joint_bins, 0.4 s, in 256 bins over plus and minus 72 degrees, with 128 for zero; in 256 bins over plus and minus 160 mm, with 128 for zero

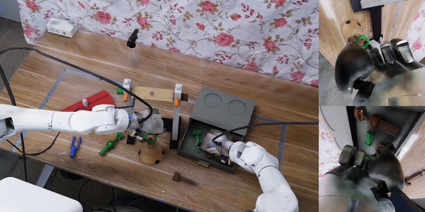R joints 25 -62 -116 -80 -55 24 -20, 569 -263 26, 17 -8 -98, -54 -84 -3, 53, tips -3 -140 241, -3 -206 242, 9 -149 145, 31 -152 138, 49 -153 126. L joints -3 43 81 -119 49 11 -46, 498 -29 138, 12 19 -97, 80 -60 -2, 43, tips -36 146 228, -35 201 226, -17 159 128, 3 162 122, 21 171 111. Camera -113 -283 1311, 53 19 -83, 33 -94 0

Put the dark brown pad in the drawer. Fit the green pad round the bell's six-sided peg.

142 120 130 116 124 142 129 150 128 128 128 128 128 128 128 128 128 128 128 128 128 128 128 130 128 130 130 130 128 131 81 128 128 128 128 128 128 128 128 128 128 128 128 128 128 128
